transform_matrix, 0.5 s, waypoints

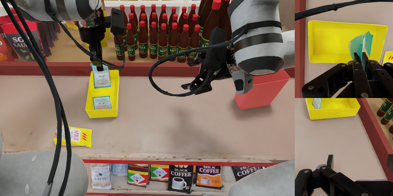R 422 -99 178, 34 69 -64, 94 -26 21, 87. L 464 195 175, -11 -2 -99, -98 -14 11, 7. Camera -106 3 716, 62 3 -78, 3 -100 -2
right matrix: 0.021 0.940 0.340 0.422 0.673 -0.265 0.691 -0.099 0.740 0.214 -0.638 0.178; gripper: 0.087
left matrix: 0.143 -0.984 -0.106 0.464 -0.990 -0.141 -0.021 0.195 0.006 0.108 -0.994 0.175; gripper: 0.007

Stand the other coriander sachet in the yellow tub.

right matrix: 0.021 0.941 0.339 0.422 0.673 -0.264 0.691 -0.099 0.740 0.213 -0.638 0.178; gripper: 0.088
left matrix: 0.128 -0.987 -0.102 0.465 -0.992 -0.128 -0.014 0.203 0.001 0.103 -0.995 0.122; gripper: 0.000
